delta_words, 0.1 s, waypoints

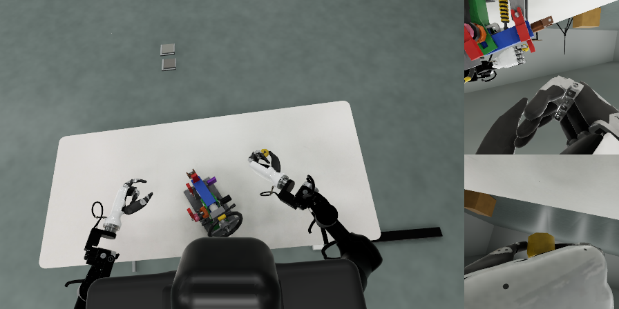R 103 1075 496, 11 48 87, -97 24 -1, 30, tips -36 119 222, -30 166 204, -40 120 159, -60 125 150, -80 130 142. L -299 1015 340, 85 1 53, -53 -4 85, 41, tips 36 116 225, 30 173 207, 41 123 159, 61 128 151, 82 135 145. Camera 1224, -1 91 41, 100 2 0

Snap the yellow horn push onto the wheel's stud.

R left 32 up 77 near 30 tipaway 24 ccw 16 tipright 12 close 30t500500500m500500500l500500500 L right 0 open 2t500501500i500500500
